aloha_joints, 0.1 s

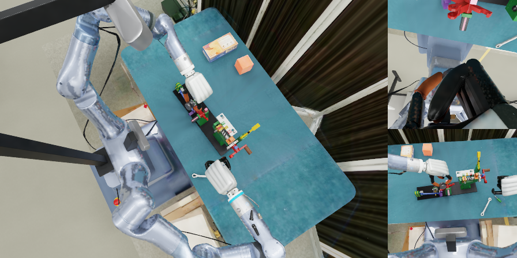R joints 22 -78 106 -58 138 112 54, 299 -243 287, 0 16 -99, -39 91 15, 36, tips -38 91 118, -59 122 141, -43 77 79, -57 76 66, -73 78 56. L joints -96 -50 16 -82 -52 -58 -245, 333 39 279, -58 -12 -81, 23 -97 -2, 32, tips 14 93 121, 35 126 142, 30 83 80, 44 81 69, 59 84 56. Camera 197 -224 1051, 12 20 -97, 87 -50 0
[-1.669, -0.864, 0.284, -1.435, -0.910, -1.019, -4.269, 0.32, 0.014, 0.093, 0.121, 0.035, 0.126, 0.142, 0.030, 0.083, 0.080, 0.044, 0.081, 0.069, 0.059, 0.084, 0.056, 0.388, -1.361, 1.843, -1.004, 2.412, 1.956, 0.942, 0.36, -0.038, 0.091, 0.118, -0.059, 0.122, 0.141, -0.043, 0.077, 0.079, -0.057, 0.076, 0.066, -0.073, 0.078, 0.056]

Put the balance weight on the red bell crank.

[-1.669, -0.864, 0.284, -1.435, -0.910, -1.019, -4.269, 0.00, 0.014, 0.093, 0.121, 0.035, 0.127, 0.142, 0.030, 0.083, 0.080, 0.044, 0.081, 0.069, 0.059, 0.084, 0.056, 0.482, -1.343, 1.820, -1.014, 2.373, 1.999, 0.880, 0.43, -0.038, 0.092, 0.117, -0.059, 0.121, 0.141, -0.043, 0.077, 0.079, -0.057, 0.076, 0.066, -0.073, 0.078, 0.056]
